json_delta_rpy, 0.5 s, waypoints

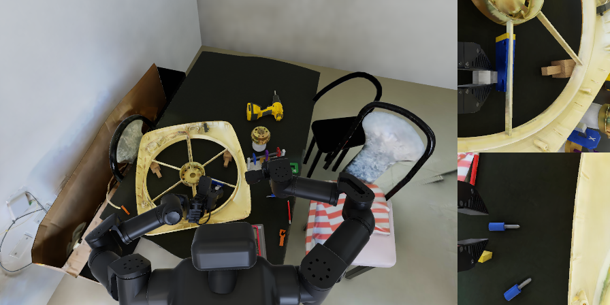R 446 -249 62, 1 -18 -98, 100 8 0, 35. L 472 31 43, 66 -27 -70, -38 -93 1, 18. Camera -105 -22 1185, 57 -1 -82, -4 -100 -2

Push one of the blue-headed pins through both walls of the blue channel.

{"right": {"position": {"x": 0.0, "y": -0.2, "z": 0.9}, "rotation": {"roll": 0.0, "pitch": 0.1, "yaw": 0.0}, "grip": 0.33}, "left": {"position": {"x": 0.5, "y": 0.3, "z": 15.3}, "rotation": {"roll": 0.3, "pitch": 0.2, "yaw": -0.5}, "grip": 0.00}}
